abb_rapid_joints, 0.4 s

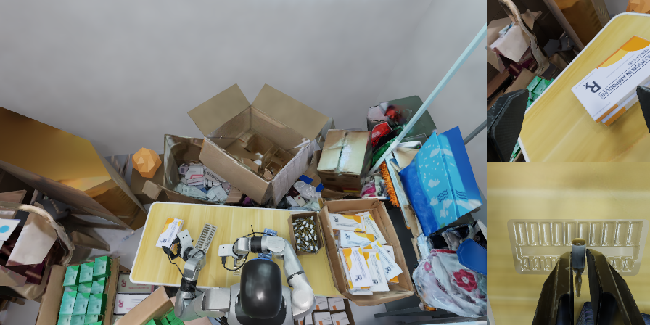R joints -94 4 88 25 76 65 11, 206 92 57, -2 13 -99, 100 2 -2, 9. L joints 2 42 15 -31 -56 59 72, 235 382 144, 46 81 -36, 66 -58 -48, 81. Camera -87 45 1249, 57 3 -82, 5 -100 0
T_ROB_R: MoveAbsJ [-93.9,3.6,88.2,24.5,75.9,64.9,10.7], vmax, fine, tool0;
T_ROB_R: g_MoveTo 8.9;
T_ROB_L: MoveAbsJ [1.9,41.8,15.4,-31.4,-56.0,58.9,71.7], vmax, fine, tool0;
T_ROB_L: g_MoveTo 81.2;

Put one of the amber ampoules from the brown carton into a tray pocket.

T_ROB_R: MoveAbsJ [-91.7,5.6,91.0,28.5,73.0,61.8,12.6], vmax, fine, tool0;
T_ROB_R: g_MoveTo 1.8;
T_ROB_L: g_MoveTo 82.1;
